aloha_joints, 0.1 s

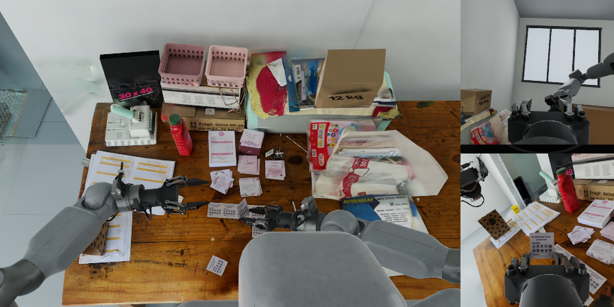R joints 2 23 -70 117 85 -10 -3, 401 -14 163, 32 78 -54, 73 -57 -38, 49. L joints 16 -22 39 -94 -80 -22 65, 393 103 354, 3 -99 17, -100 -1 8, 61. Camera -20 52 1297, 49 -1 -87, -1 -100 1
[0.286, -0.383, 0.681, -1.639, -1.391, -0.377, 1.134, 0.69, 0.030, 0.403, -1.219, 2.043, 1.485, -0.181, -0.059, 0.55]

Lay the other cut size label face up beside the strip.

[0.286, -0.372, 0.679, -1.638, -1.400, -0.375, 1.145, 0.69, 0.018, 0.450, -1.224, 2.056, 1.564, -0.227, 0.081, 0.43]
